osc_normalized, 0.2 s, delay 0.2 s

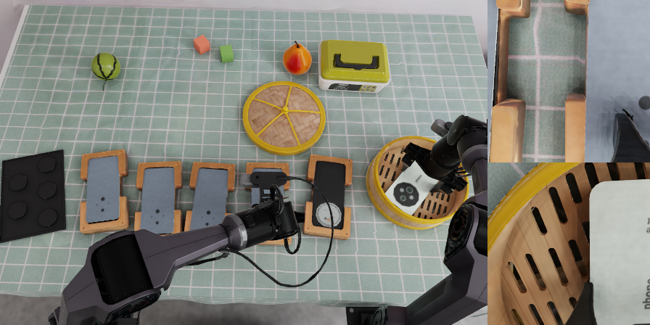R 337 -433 44, 4 -1 -100, -67 -74 -2, 73. L 241 -63 48, 29 0 -96, -1 -100 -1, 21. Camera 9 -4 872, 40 -1 -91, -1 -100 1

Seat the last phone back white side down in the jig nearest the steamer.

[0.032, 0.087, 0.124, 0.037, -0.073, -0.029, -0.24, 0.048, 0.062, 0.158, -0.152, 0.049, 0.152, 0.52]
